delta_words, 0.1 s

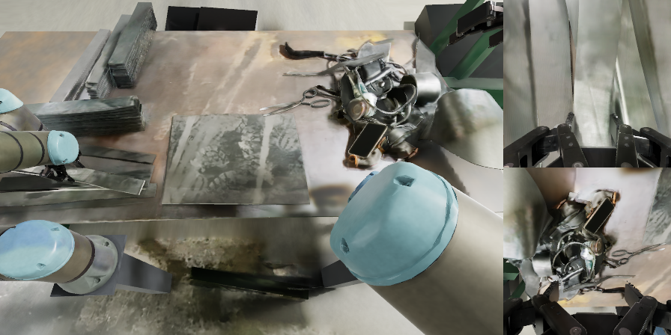R 485 313 506, -3 88 48, -100 -3 -1, 88. L -584 718 391, -1 100 -5, -19 -5 -98, 50. Camera 747, 1 87 50, 100 -1 0

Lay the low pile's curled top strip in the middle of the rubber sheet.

L right 18 up 43 near 1 tipaway 0 close 40
